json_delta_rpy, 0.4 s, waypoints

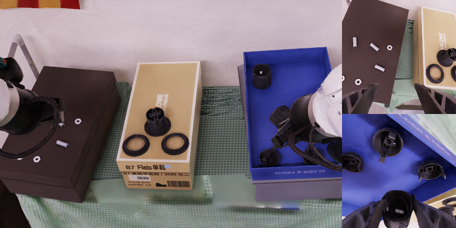R 569 -37 197, 45 33 -83, -63 78 -3, 36. L 536 385 240, 45 -12 -88, 7 -98 18, 52. Camera -2 3 957, 61 18 -78, 11 -98 -14

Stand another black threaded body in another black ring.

{"right": {"position": {"x": -20.8, "y": 14.5, "z": 34.4}, "rotation": {"roll": 2.1, "pitch": -9.8, "yaw": 12.5}, "grip": 0.28}, "left": {"position": {"x": -1.3, "y": -77.8, "z": 12.6}, "rotation": {"roll": -14.7, "pitch": -1.6, "yaw": -8.4}, "grip": 0.58}}
